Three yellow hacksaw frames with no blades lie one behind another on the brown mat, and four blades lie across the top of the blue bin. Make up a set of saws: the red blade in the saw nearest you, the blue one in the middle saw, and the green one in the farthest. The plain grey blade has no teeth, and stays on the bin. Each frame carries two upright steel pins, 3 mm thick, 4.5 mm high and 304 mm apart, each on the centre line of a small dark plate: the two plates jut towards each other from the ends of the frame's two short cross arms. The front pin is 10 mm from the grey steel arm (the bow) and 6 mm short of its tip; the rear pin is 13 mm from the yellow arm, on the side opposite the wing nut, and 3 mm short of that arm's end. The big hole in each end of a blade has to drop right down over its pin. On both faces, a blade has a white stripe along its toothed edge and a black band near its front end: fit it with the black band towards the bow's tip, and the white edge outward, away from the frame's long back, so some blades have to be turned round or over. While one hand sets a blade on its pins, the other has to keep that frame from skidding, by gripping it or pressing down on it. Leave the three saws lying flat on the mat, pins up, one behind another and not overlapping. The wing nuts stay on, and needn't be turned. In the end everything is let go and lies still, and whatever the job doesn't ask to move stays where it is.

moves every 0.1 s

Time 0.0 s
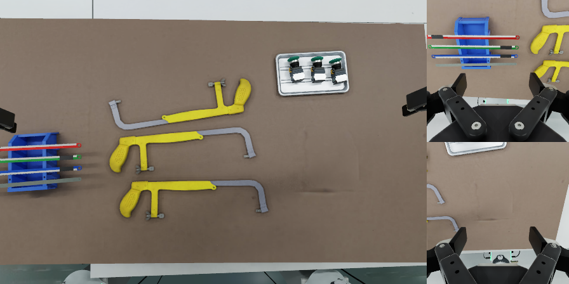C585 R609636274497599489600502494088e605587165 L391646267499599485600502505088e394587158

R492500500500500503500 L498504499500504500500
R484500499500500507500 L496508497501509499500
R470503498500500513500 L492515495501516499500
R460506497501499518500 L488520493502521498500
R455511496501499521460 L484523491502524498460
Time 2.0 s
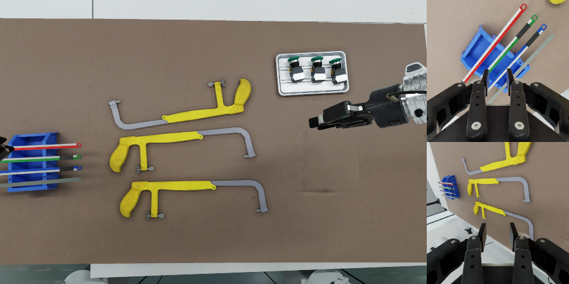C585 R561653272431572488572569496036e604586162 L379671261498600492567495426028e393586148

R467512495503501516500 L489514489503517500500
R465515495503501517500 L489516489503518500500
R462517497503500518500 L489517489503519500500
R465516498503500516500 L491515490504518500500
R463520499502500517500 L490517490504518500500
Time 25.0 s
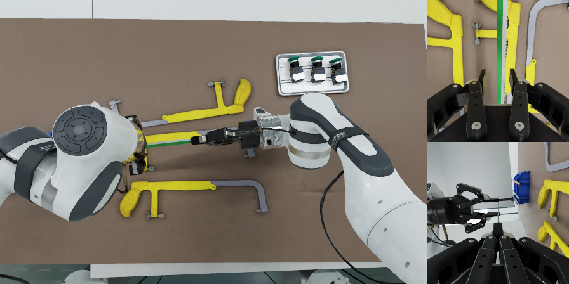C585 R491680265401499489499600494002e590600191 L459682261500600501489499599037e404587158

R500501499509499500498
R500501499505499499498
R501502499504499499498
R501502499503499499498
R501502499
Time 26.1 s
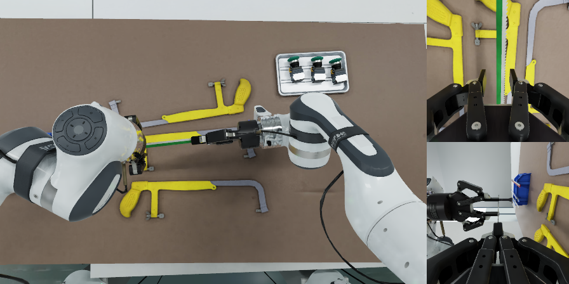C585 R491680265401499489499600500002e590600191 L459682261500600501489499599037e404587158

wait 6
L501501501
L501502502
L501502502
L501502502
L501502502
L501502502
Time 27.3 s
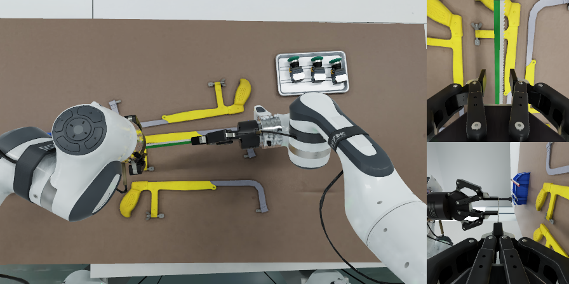C585 R491681265401500488500600500002e590600191 L459682261500600501489499599037e404587158

L501502502499500499464
L501502502499500499464
L501502502499500499464
L502502502499500499480
L503502501499500499488
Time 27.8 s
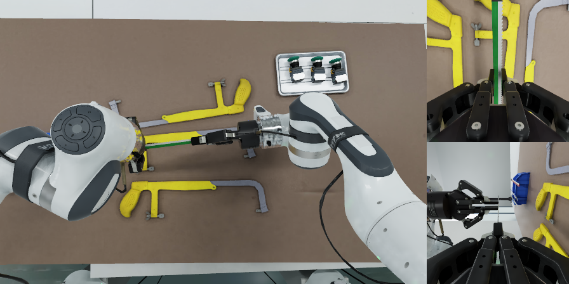C585 R491681265401500488500600500002e590600191 L459682261501600501488500599012e404587158

L503502501499500499488
L503502501499500499488
L503502501
L503502501
L503502501
L503502501
R500499500500500500532 L502502501
R500499500500500500532 L502501501
R500498500500500500532 L502501501
R500499500500500500520 L501499502
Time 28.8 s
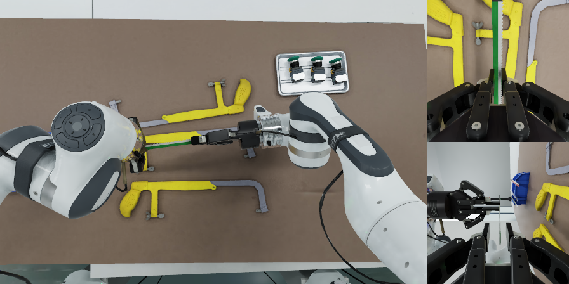C585 R491681265401500488500600500031e590600191 L459683261501600499488501599012e404588159

R500499500500500500508 L501498502
L501497503
L501497503
L501497503
L501497502
L501497502
L501497502
L500497502
R513500501 L500498502
R525500502500500499500 L500498501
R539500505500500494500 L500498502
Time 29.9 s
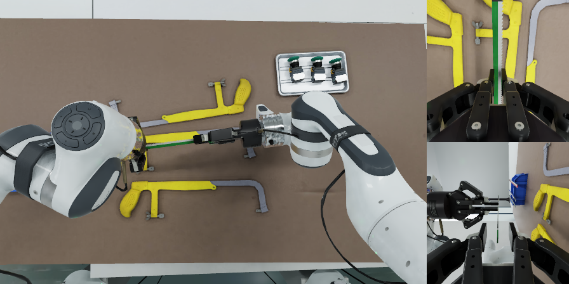C585 R493682266401502488502600501035e591600190 L459683261502600499488501599012e404588159

R549498507500500490500 L500498502
R552494507500500488500 L500498502
R550491511500500483466 L501498506501500501490
R547491515501501480466 L501498510
R533492512500501483466 L501499510
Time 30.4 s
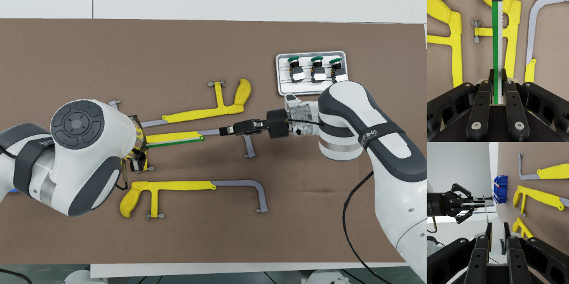C585 R510683271402518488518598504019e595597187 L460682262502600499488501599012e403588159

R527493516501501482481 L501501516501499502490
R524497520501501479500 L501503520
R521499525501501476500 L500506527501498503490
R517498529501501475500 L501509531501498503490
R508499530501501474500 L502513536501498503490
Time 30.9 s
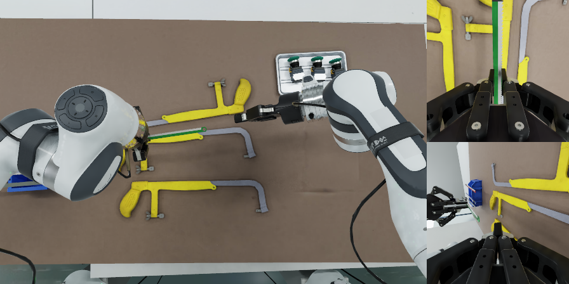C585 R520683281413548489548588508001e595595184 L461684269503600499486501599012e403590167

R501502531501501474500 L503515538501498503490
R497508532502502474500 L504519541501498503490
R495515534502502475500 L505521544501499503490
R495524536501501475500 L506524546501499502490
R495530537501501476500 L506525547501499502490
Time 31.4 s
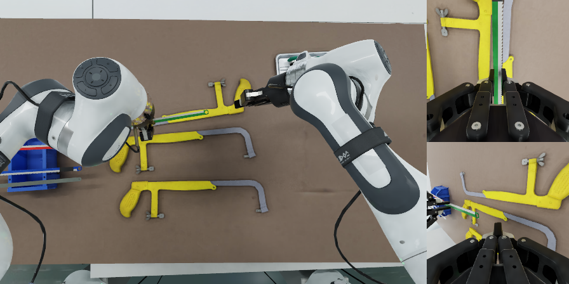C585 R520685291434575493574566511001e591597186 L462692281502600498484502599012e402596182

R496527531500501482500 L504520539502499502490
R495530529500502484500 L504520539502498503490
R496532527500502485500 L504521540502498503490
R496534527500502484500 L504521541503498503490
R492537522500502487500 L504526543502499503490
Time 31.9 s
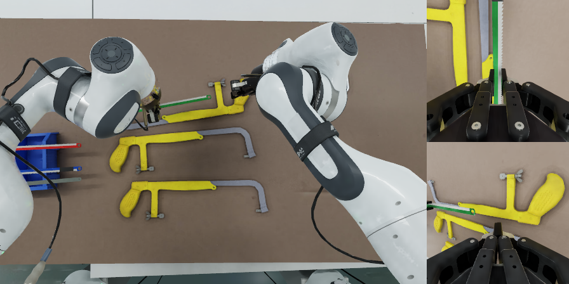C585 R519695300452587495587549512001e584604194 L464702294503600498482502598012e403605195

R487541518500502490500 L504529543502499503490
R486543514500502492500 L504529542502499503490
R490534510500502494500 L503522534502499503490
R491530507499502496500 L502518528502499503490
R492525505 L500513522503499503490
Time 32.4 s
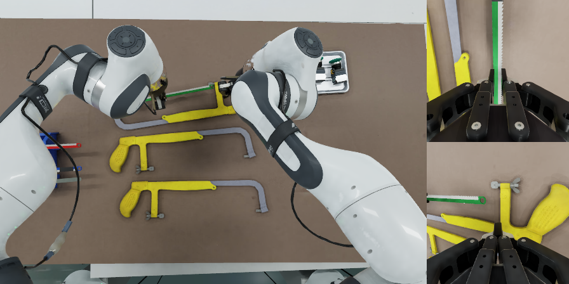C585 R514708303459591495590542513001e579611199 L467713304503600497482503598012e406616205

R493522504 L498509519503499503490
R494521503 L497506516503500503490
R494518503 L497504514503500503490
R494516502 L497503511503500503490
R494513502 L497502510503500503490
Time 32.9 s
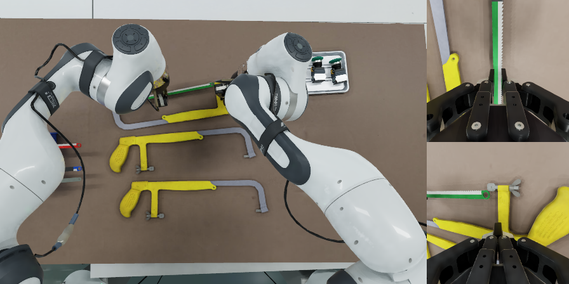C585 R512714303460591495591540513001e577614201 L467718306503600497481504598012e407621208

R494512502 L496501509504500503490
R495510502 L496500509504500503490
R495510502 L496500509504500503490
R495511502 L497500509504500503490
R495509502 L497499509504500503490
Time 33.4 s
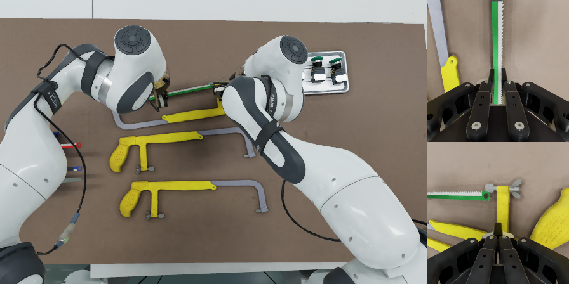C585 R511717303460592495591540513001e576615202 L467720306502600496481504598012e408621209

R496507501 L497498510504500503490
R496505501 L497497510505500503490
R496503501 L497496510505500502490
R496503501 L497495510505500502490
R496503501 L497495510504500502490
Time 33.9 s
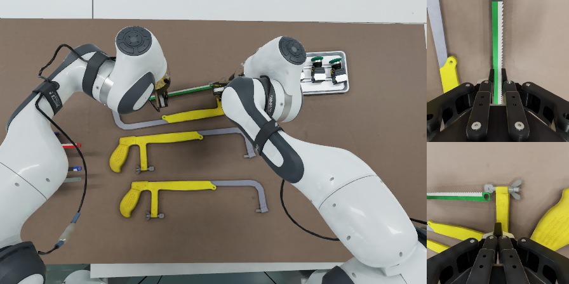C585 R511718303461592495591540513001e576616202 L467720306502600496481504598012e408622209

R497503501 L497495509504500502490
R497502501 L497495509504500502490
R498501501 L497495509504500502490
L497495509504500502490
L497495509504500502490
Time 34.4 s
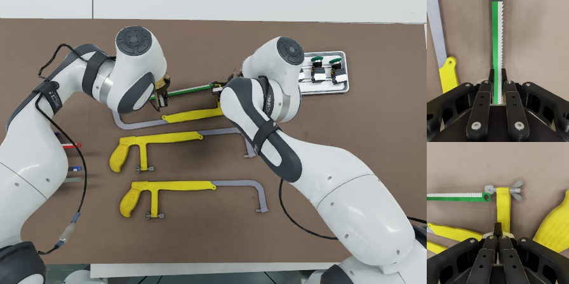C585 R510719303460592495591540511001e575616202 L466720307501600497481503598012e408622209

L498496508504500502490
L499497506503500501490
L500498503
hold
hold
hold
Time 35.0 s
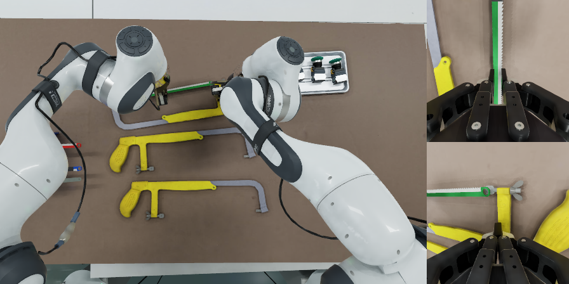C585 R510719304460592495591540511001e576616202 L466719309500600500481501598012e408622209

hold
hold
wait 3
R500502500 L499500498
R500504500 L499501498
R500506500 L499501497
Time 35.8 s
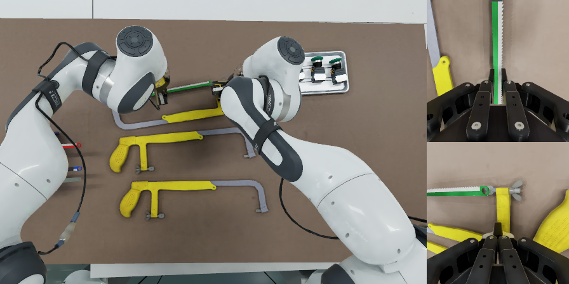C585 R510719304460592495591540510001e576616202 L466719309500600500481500598012e408622209

R500507500 L499502497
R500507500 L499503497
R501507500 L499503497
R502506498 L499503497
R503506496 L498503497
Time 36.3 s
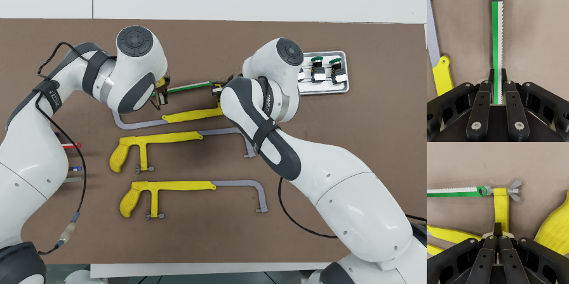C585 R510721304460591495591541510001e576617203 L466719309500600500481500598012e408622209

R503507495 L498503497
R504508494 L498503497
R504508494 L498503497
R504508493 L499502497
R504508493 L499502498
R504508493 L499501498
R505508493 L499500498
R505508493 L499500498
R505508493 L499500498
R505508493 L499500498
R505508493 L499500498
R505508493 L499500498
R505508493 L498500498
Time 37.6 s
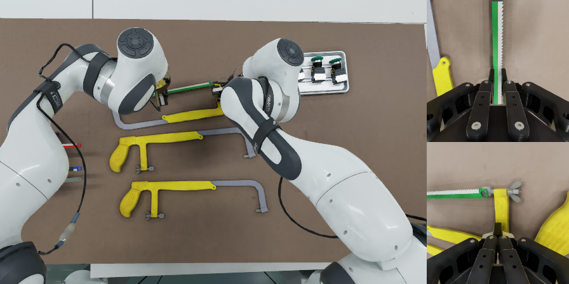C585 R510721304459591495591541509001e576617203 L466720308500600500481500598012e408622209

R505508493 L498499499
R505508493 L498499499
R505508493 L498498499
R505508493 L499498499
R505508493 L499498499
R505508493 L499498499
R505508493 L499498499
R505508493 L499498499
R505508493 L499498499
R505508493 L499498499
R505508493
R505508493
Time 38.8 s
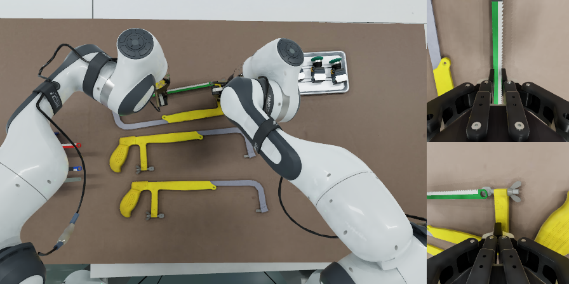C585 R510721304459591495591541509001e576617203 L466720308500600500481500598012e408621209

R505508493
R505508493
R505508493
R505508493
R505508493 L500501501
R505508493
R505508493 L500501501
R505508493 L501502501
R505508493 L501502501
R505508493 L501502501
R505508493 L501502501
R505508493 L501503501
R505508493 L501503501
R505508493 L501503501
R505508493 L502503502
R505508493 L502503502
R505508493 L502503502
R505508493 L502503502
R505508493 L502503502
R505508493 L502504502
R505508493 L502504501
R505508493 L502503501
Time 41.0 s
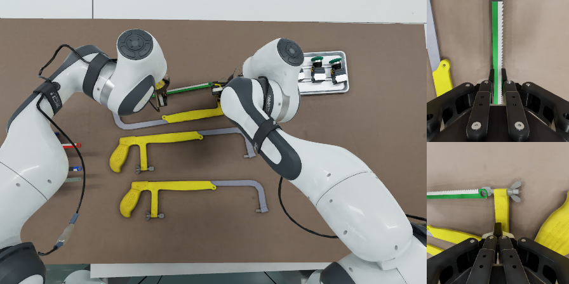C585 R510721304459591495591541509001e576617203 L465721308500600500481500598012e408621209

R505508493 L501503501
R505508493 L501502501
R505508493 L501503501
R505508493 L501504501
R505508493 L500504500
R505508493 L499505500
R505508493 L498504499
